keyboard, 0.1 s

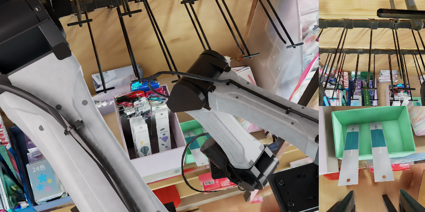R 166 1049 417, -9 83 54, 99 -1 17, 46. L -192 403 387, -24 54 81, 96 -1 29, 98. Camera 1227, 0 88 47, 100 0 0

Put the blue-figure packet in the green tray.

R> a4 r5
